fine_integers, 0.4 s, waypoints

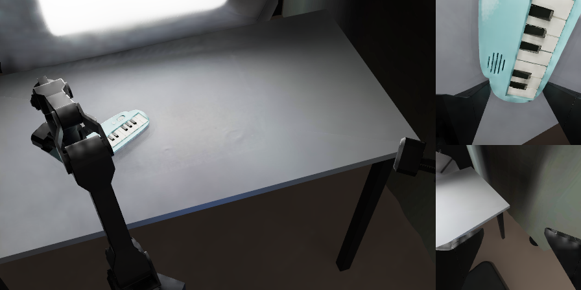R 350 -246 288, 77 0 -64, 1 -100 2, 85. L 236 532 44, 0 0 -100, -16 -99 0, 67. Camera -369 -62 1094, 58 22 -78, 35 -94 0
34985,-24576,28837,28322,260,13319,8533,23587,53179,4394,-31298,2486,28,6651

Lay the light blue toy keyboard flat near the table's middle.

34981,-24578,28815,28325,259,13312,8533,37852,48869,4705,-30241,8331,-20,2651
